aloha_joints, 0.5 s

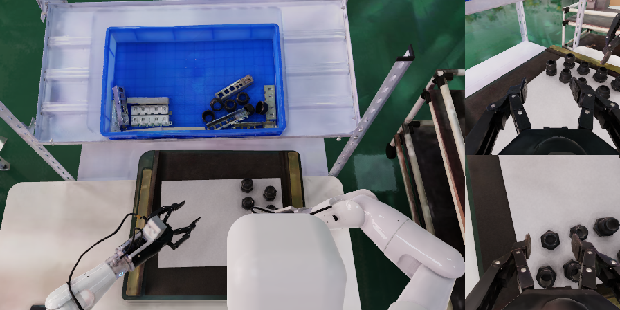R joints 86 -53 -84 80 -85 -51 46, 386 -36 160, 7 53 -85, 98 -20 -4, 55. L joints -26 39 34 -63 16 46 41, 435 153 221, 67 -68 -30, -72 -69 -5, 61. Camera 69 30 1441, 41 0 -91, 0 -100 0
[-0.451, 0.687, 0.589, -1.108, 0.281, 0.811, 0.711, 0.65, 1.504, -0.929, -1.461, 1.393, -1.481, -0.896, 0.808, 0.58]

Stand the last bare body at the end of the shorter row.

[-0.451, 0.687, 0.589, -1.108, 0.281, 0.811, 0.711, 0.66, 1.570, -0.907, -1.447, 1.426, -1.442, -0.962, 0.829, 0.58]
